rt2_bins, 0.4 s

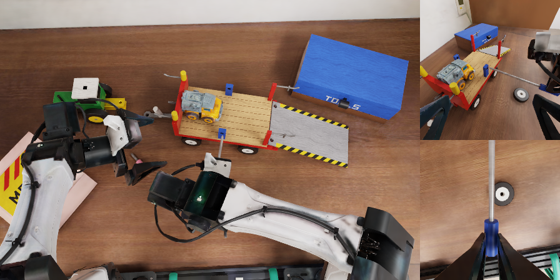R 166 17 134, 21 -5 -98, -20 -98 1, 15. L 286 132 215, 26 -91 -34, -96 -28 0, 98. Camera 23 28 898, 36 -2 -93, -4 -100 0

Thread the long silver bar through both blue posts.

0 129 128 128 128 128 128 255 128 128 128 128 128 128 3
